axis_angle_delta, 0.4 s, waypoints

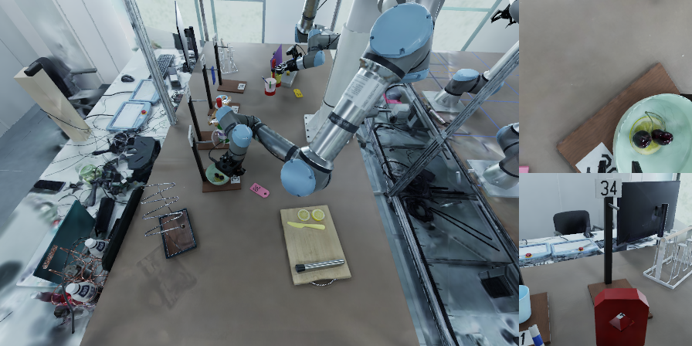R 344 -294 231, 83 -34 -45, -38 -92 1, 17. L 552 463 112, 24 -11 -96, 84 -47 27, 25. Camera 403 1107 996, 1 -59 -80, -100 -4 2

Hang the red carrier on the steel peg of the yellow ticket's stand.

right position: 8.3 -1.9 -4.2; rotation: 0.20 0.95 -0.23 3.8; gripper: 0.1
left position: 0.0 0.0 0.0; gripper: 2.6
